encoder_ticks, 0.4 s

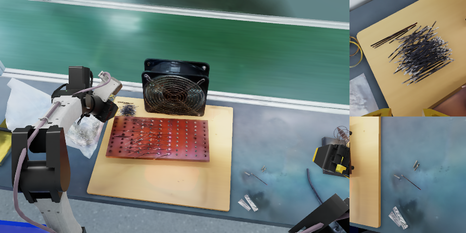R joints -49 99 96 -90 -40 -42, 279 -385 226, 47 46 -76, 0 -86 -52, 94. L joints 9 107 75 -27 20 32, 459 248 93, 53 -25 -81, -46 -89 -2, 18. Camera -116 -44 968, 54 7 -84, 13 -99 0
1489,3179,3141,1027,1588,1572,94,2147,3269,2904,1736,2273,2407,18

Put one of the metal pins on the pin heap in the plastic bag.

1489,3179,3141,1027,1588,1572,94,2093,3185,2843,1681,2345,2537,16
